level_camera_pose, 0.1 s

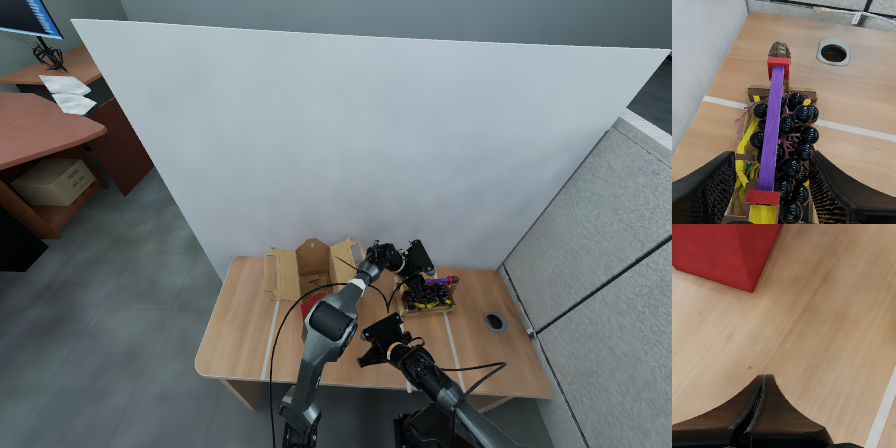R 133 812 300, -27 81 51, 89 0 47, 0. L 293 749 478, 68 72 12, 19 -1 -98, 49. Camera 924, 2 72 69, 100 -3 0
R533703325473581551589500547000 L573687369568572512519499402049

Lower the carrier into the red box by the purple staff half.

L576688371569572511515500401050
